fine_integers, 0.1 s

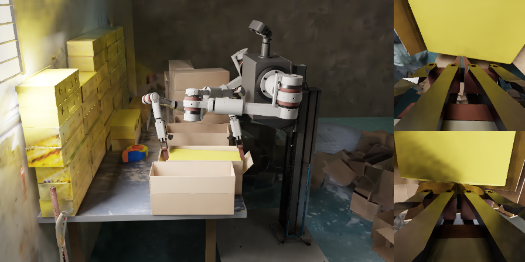R 492 65 151, -16 34 -93, 5 94 33, 0. L 118 113 166, -18 33 -93, -13 -94 -31, 0. Camera 524 1775 922, -10 -93 -34, -99 11 0
49234,6473,15101,-391,-29311,-5109,0,11824,11284,16591,-27938,1385,2916,0

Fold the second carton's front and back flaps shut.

48721,6565,13990,-239,-29362,-5105,0,11979,11371,14805,-27952,1241,2661,0
